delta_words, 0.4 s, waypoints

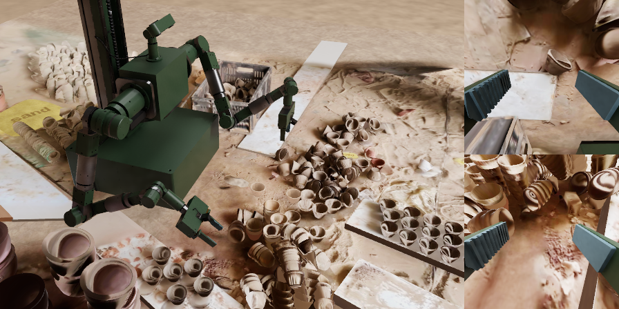R -62 1185 1193, 74 64 -20, -24 -3 -97, 86. L 267 1166 1888, 0 100 0, -37 0 -93, 86. Camera 1294, 0 56 83, 100 0 0

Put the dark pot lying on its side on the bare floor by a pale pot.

R right 94 up 21 away 107 tipnear 6 ccw 22 tipleft 1 close 6 L left 2 down 1 near 2
